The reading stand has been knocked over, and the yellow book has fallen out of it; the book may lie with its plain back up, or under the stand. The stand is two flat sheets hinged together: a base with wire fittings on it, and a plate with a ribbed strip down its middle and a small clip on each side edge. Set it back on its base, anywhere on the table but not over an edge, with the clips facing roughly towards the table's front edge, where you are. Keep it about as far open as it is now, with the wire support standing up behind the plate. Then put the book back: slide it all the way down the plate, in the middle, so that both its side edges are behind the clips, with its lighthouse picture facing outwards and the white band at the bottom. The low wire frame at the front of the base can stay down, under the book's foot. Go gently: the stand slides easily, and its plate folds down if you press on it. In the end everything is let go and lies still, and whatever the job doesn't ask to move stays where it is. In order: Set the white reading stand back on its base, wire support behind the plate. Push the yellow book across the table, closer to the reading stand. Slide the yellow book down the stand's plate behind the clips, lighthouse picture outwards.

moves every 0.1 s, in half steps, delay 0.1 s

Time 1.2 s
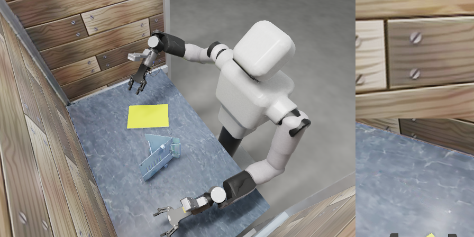C556 R444707432456556430418505556045e539708503 L480737282411527464462498592071e611732342

R501498466
R500498468497496501500
R502498475
R501500477496498498500e491492505
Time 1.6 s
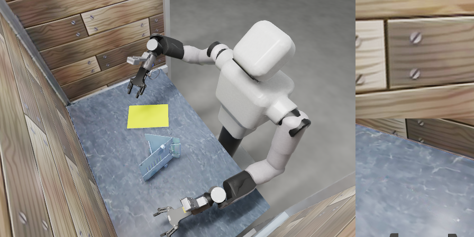C556 R444707426457555428416506554045e537709502 L480737282411527464462498592071e611732342

R502500473e491492505
R503504471499498497500
R505502467
R503498467498496499500
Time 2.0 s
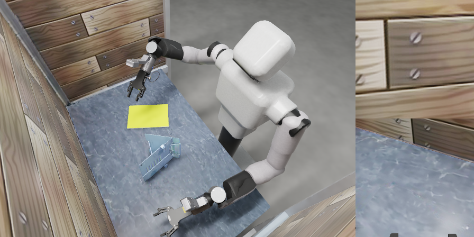C556 R444708421459554427416508554045e535709502 L480737282411527464462498592071e611732342

R503498467
R502500468496498498500e487494501
R503500476e491490507
R504504480
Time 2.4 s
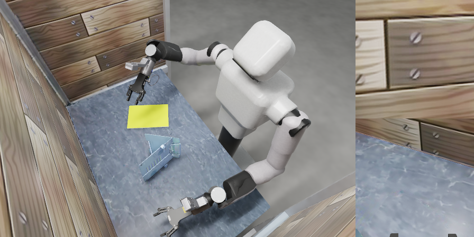C556 R445707415460553425415510552045e532709500 L480737282411527464462498592071e611732342

R504502474499498497500
R505500467
R505500467499498497500e484496498
R507500466497498497500e484492502
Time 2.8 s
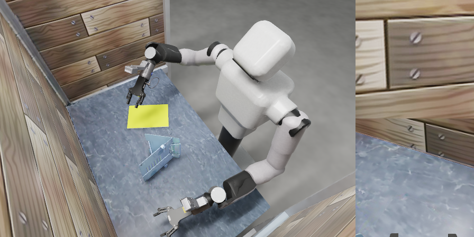C556 R445708410461553425415512552045e530709499 L480737282411527464462498592071e611732342

R504500469
R504500469498498499500
R505498476
R505500476e487488506
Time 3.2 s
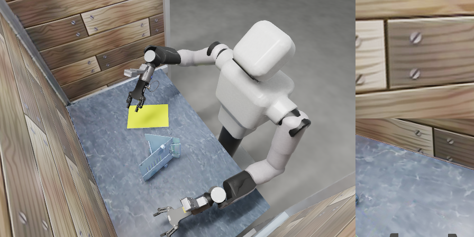C556 R446708405462553424415513551045e527709499 L480737282411527464462498592071e611732342

R505500472499498497500e483484506
R508504471
R506502470
R508498469499498497500
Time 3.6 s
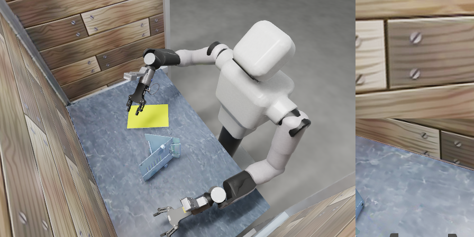C556 R447708399463553423415514550045e524708498 L480737282411527464462498592071e611732342

R509498467e480486503
R506498468499500497500e478480506
R502504484
R506500481
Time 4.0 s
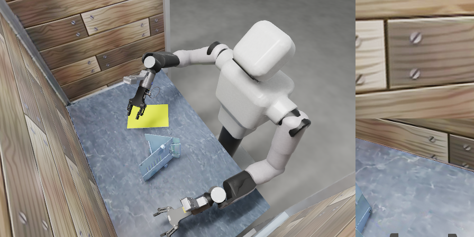C556 R448708394465553423415517550045e521706497 L480737282411527464462498592071e611732342

R508500475501500498500e480486501
R511498468e476482501
R508500471503500499500
R508500469
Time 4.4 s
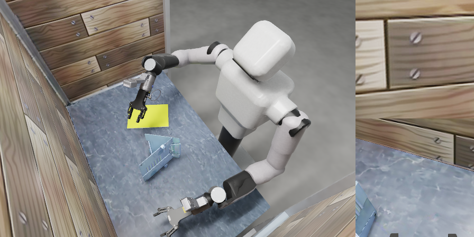C556 R449708389465554423416518551045e518705497 L480737282411527464462498592071e611732342

R511496468501498498500e474486494
R509496471e474474505
R505498478
R506500474503500499500
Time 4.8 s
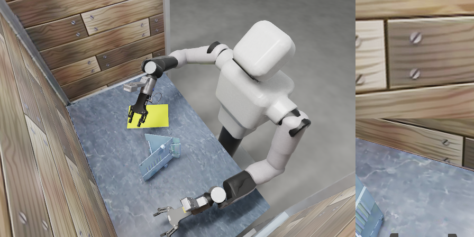C556 R451708383466555423416518551045e514703495 L480737282411527464462498592071e611732342

R510498470
R511494468501500498500e473482493
R511494468e470472499
R506496474504500500500
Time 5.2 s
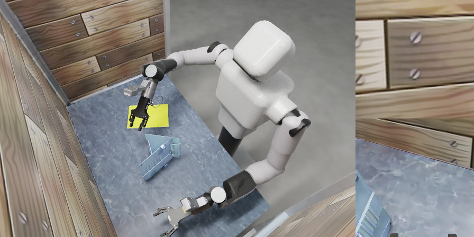C556 R453707377466556424416519551045e510703492 L480737282411527464462498592071e611732342

R507496477
R508494475e477482493
R509496473503502499500e474476496
R506498474
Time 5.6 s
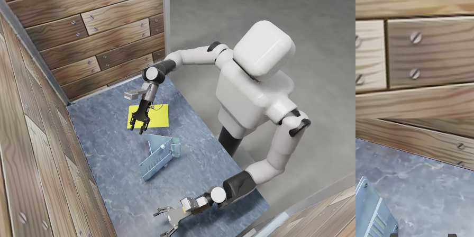C556 R454707373467557425417520552045e505701490 L480737282411527464462498592071e611732342

R510494470
R513494468501500498500e475488481
R512496470e471480482
R503494477504500500500
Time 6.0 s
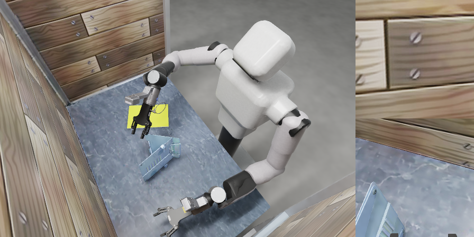C556 R457706367467559426417519553045e501699486 L480737282411527464462498592071e611732342

R505496476
R510494470503500499500e476488475
R515496469505502498500e474482474
R509494471
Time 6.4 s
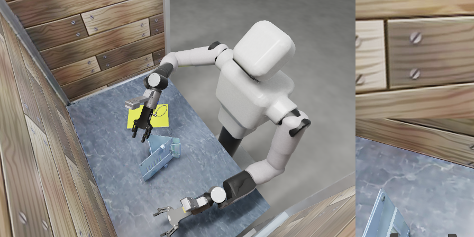C556 R458706362467561428418519554045e497698481 L480737282411527464462498592071e611732342

R510492470503500499500
R512496470503500497500
R509496471e477484471
R512498470505502498500e475478471
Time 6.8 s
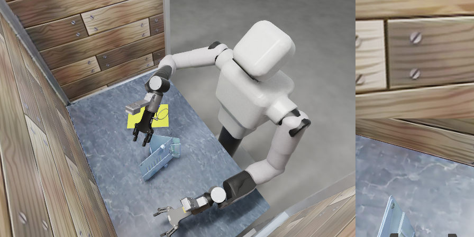C556 R460705357467563430419518555045e493697474 L480737282411527464462498592071e611732342

R509500473510504497500
R512496470509502499500
R511498472507502499500
R511500474507502499500e477472471
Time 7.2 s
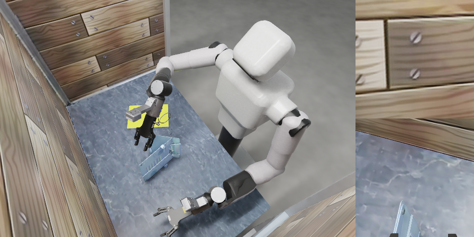C556 R462705352466568435421516559045e488694468 L480737282411527464462498592071e611732342

R510500476507502499500e477464478
R505498483506502500500
R504498484
R506502485507502499500
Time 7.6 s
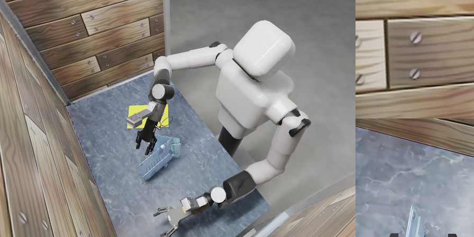C556 R464706348466571438422515560045e485689462 L480737282411527464462498592071e611732342

R507506488510504497500e482462480
R508502486507504499500e481452484
R501502492508504501500
R499502493508504501500
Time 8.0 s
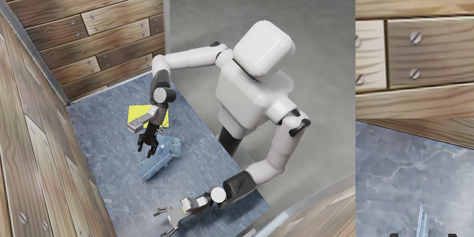C556 R465707346465575443424513563045e482684459 L480737282411527464462498592071e611732342

R505502489507502499500e489464485
R504502491e487456490
R498500495506504502500
R497502497506504500500
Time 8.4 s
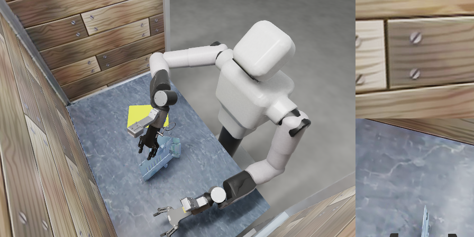C556 R465707345464578448425510566045e480677455 L480737282411527464462498592071e611732342

R505502493e492466488
R504504495507504499500e490456487
R498504499511508500500
R500502494511506500500
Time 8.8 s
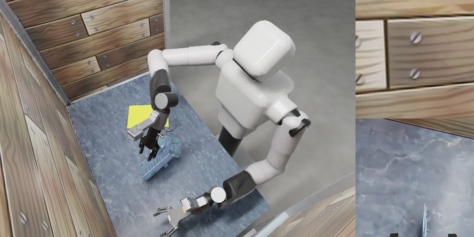C556 R466708344464580452427508568045e479672453 L480737282411527464462498592071e611732342

R505506493511506500500e495460474
R502506494511506500500e495450474
R500502496510506502500
R499500497506504500500
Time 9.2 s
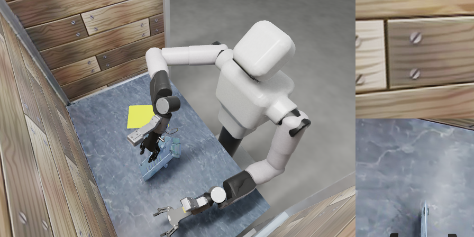C556 R467710343463584460430503572045e478666448 L480737282411527464462498592071e611732342

Re500486494
hold
hold
hold
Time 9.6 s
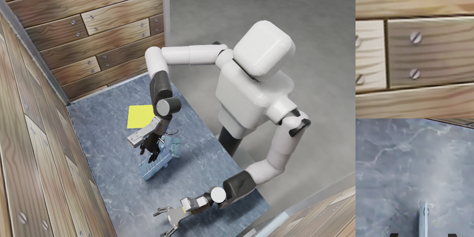C556 R467710343463584462431502572045e478664446 L480737282411527464462498592071e611732342

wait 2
R495510496501500498500
R490518494504500495500
R488522493507500494500
R492522493504500495500e501478487
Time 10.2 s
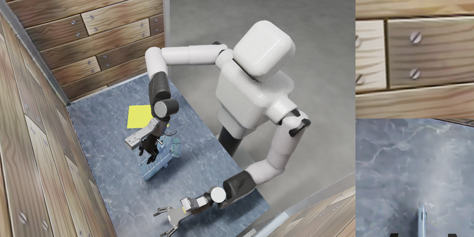C556 R466712342464586463431502573045e478663445 L480737282411527464462498592071e611732342

R494520493504500495500e499474491
R489512495
R490510492503500497500
R494512493
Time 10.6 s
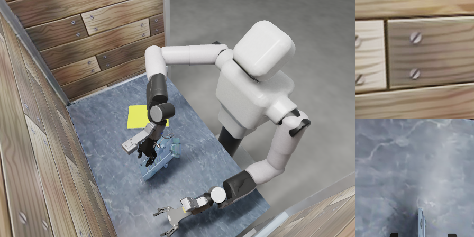C556 R464716341467588466432503573045e478661443 L480737282411527464462498592071e611732342

R497510497503498497500
R499510497e500488494
R498510495503500499500e501486492
R495508496503500499500
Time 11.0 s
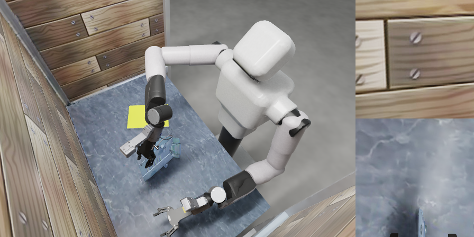C556 R463718340469589467431503572045e478660442 L480737282411527464462498592071e611732342

R498506495
R498506495503500499500
R500508496
R499510497503500497500
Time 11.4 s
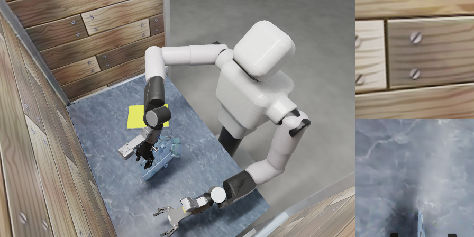C556 R462719339470590468431503573045e478660440 L480737282411527464462498592071e611732342

R499510497
R498506495
R500506496501498498500
R498506495
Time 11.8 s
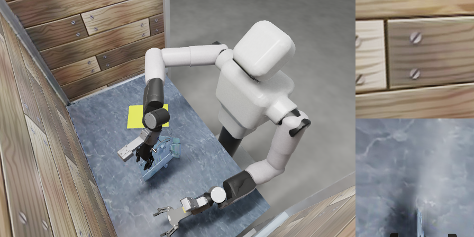C556 R462721339471591470432502573045e479661439 L480737282411527464462498592071e611732342

R499506493503500499500
R498506495
R500506496501498498500
R501504498
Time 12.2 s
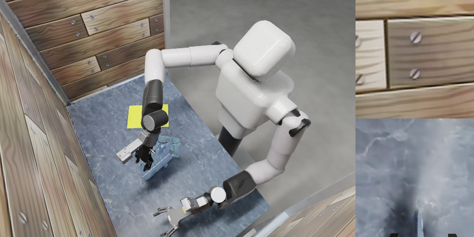C556 R461722338472591471431502573045e479661438 L480737282411527464462498592071e611732342

hold
hold
hold
R500498500500500500460
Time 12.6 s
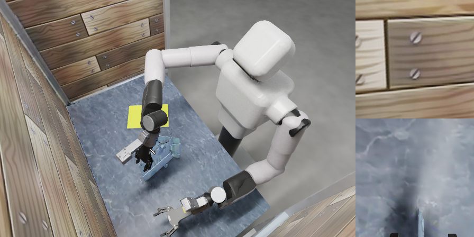C556 R461722338473592470431503572045e479661438 L480737282411527464462498592071e611732342

R501498498500500500460
R501498498500500500469
R500500500500500500489
hold
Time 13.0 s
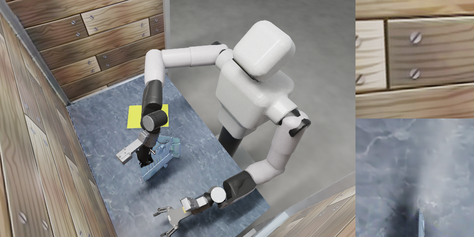C556 R461722338473592470431503572002e479662438 L480737282411527464462498592071e611732342

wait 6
R512476507490496498499
R523454512478492495499
R526440515470492494499
R523438518471492497499
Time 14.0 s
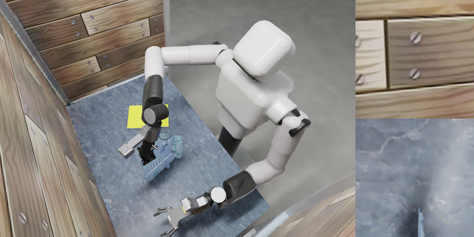C556 R466716340477588458428514568002e478662447 L480737282411527464462498592071e611732342

R528448522469490496499
R530456523465490496499
R526472526469492496499e516542582
R523484524476492495499e518542568
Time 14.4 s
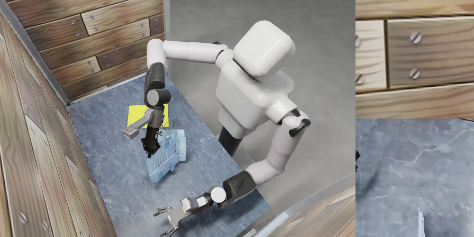C556 R471708343482578440424528559002e479664462 L480737282411527464462498592071e611732342

R522490520479492494499
R512492513486496497499
R510490513486498498499
R516486513479494498499
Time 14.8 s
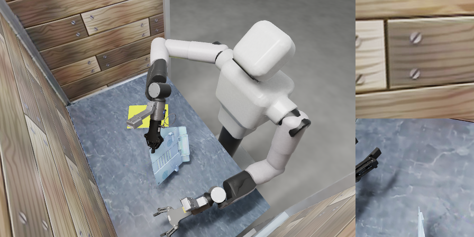C556 R474706346487570430423537552002e483670473 L480737282411527464462498592071e611732342

R520486519476492497499
R516492524476494495499
R518496525478494495499
R518500525478494495499
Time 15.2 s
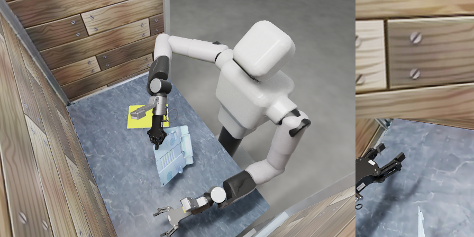C556 R478704350493558419421547540002e488672483 L480737282411527464462498592071e611732342

R519500523478494495499
R516502524478494495499
R518504525478494495499
R518510525478494495499
